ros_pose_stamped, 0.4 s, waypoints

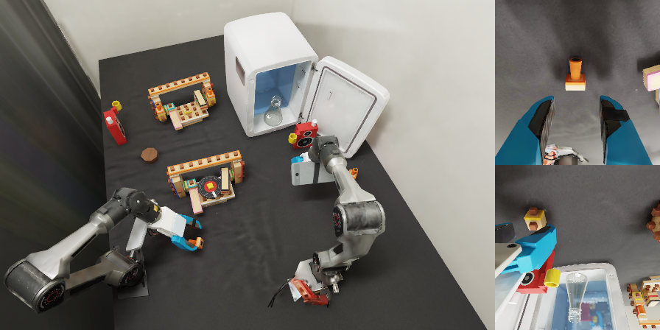R 390 -294 62, 34 2 -94, -5 100 1, 57. L 102 107 76, -6 -38 -92, 99 -16 0, 55. Camera -191 -45 1030, 51 -3 -86, -3 -100 1
right_pose: {position: {x: 0.3895, y: -0.2941, z: 0.0615}, orientation: {x: -0.023, y: 0.985, z: 0.007, w: 0.172}}
right_gripper: {position: 0.0569}
left_pose: {position: {x: 0.1021, y: 0.1074, z: 0.0764}, orientation: {x: 0.746, y: 0.635, z: -0.151, w: 0.129}}
left_gripper: {position: 0.0547}

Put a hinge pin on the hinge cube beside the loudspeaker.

right_pose: {position: {x: 0.3913, y: -0.2971, z: 0.0573}, orientation: {x: -0.022, y: 0.984, z: 0.002, w: 0.175}}
right_gripper: {position: 0.0575}
left_pose: {position: {x: 0.0991, y: 0.1122, z: 0.0570}, orientation: {x: 0.751, y: 0.632, z: -0.146, w: 0.124}}
left_gripper: {position: 0.0560}
